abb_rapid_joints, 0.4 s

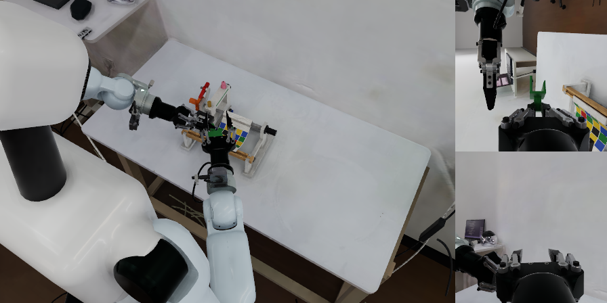R joints -70 56 2 120 23 1 3, 467 -21 321, 82 57 8, 57 -82 2, 55. L joints -18 -34 89 -98 32 -15 -20, 471 4 235, 31 -91 -29, -1 30 -95, 14. Camera -99 -422 1183, 46 30 -84, 52 -85 -2
T_ROB_R: MoveAbsJ [-70.3,55.6,1.9,119.9,23.3,0.8,3.2], vmax, fine, tool0;
T_ROB_R: g_MoveTo 55.1;
T_ROB_L: MoveAbsJ [-18.2,-34.5,89.2,-98.5,31.5,-14.6,-20.3], vmax, fine, tool0;
T_ROB_L: g_MoveTo 13.7;

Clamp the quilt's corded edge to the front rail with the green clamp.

T_ROB_R: g_MoveTo 56.2;
T_ROB_L: MoveAbsJ [-13.7,-35.4,89.0,-97.4,17.2,-17.9,-19.7], vmax, fine, tool0;
T_ROB_L: g_MoveTo 0.0;
